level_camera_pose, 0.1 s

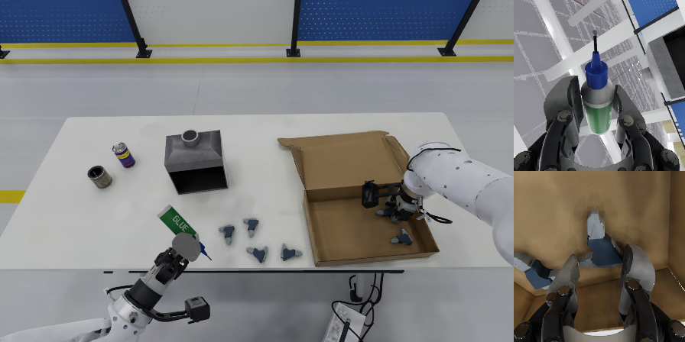R 391 758 381, 0 100 0, 24 0 97, 47. L -151 560 227, 58 -12 81, -40 82 41, 34. Camera 774, -2 81 58, 100 2 0
R598690345500600500524500597047 L462640307558488581460582541034

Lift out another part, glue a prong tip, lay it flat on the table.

R598690345501600500525500597002 L462640307558488581460582541000
